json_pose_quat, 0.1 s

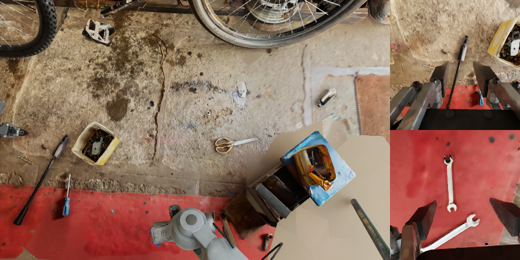R 233 -116 47, -5 17 -98, 97 25 -1, 78. L 494 366 224, 14 -6 -99, -11 -99 5, 36. Camera 322 -163 1028, 25 -1 -97, 4 -100 2
{"right": {"position": [0.233, -0.116, 0.047], "rotation": [0.072, -0.612, -0.786, -0.053], "gripper": 0.078}, "left": {"position": [0.494, 0.366, 0.224], "rotation": [0.029, 0.996, -0.052, 0.073], "gripper": 0.036}}

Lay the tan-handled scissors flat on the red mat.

{"right": {"position": [0.258, -0.128, 0.057], "rotation": [0.064, -0.616, -0.783, -0.053], "gripper": 0.084}}
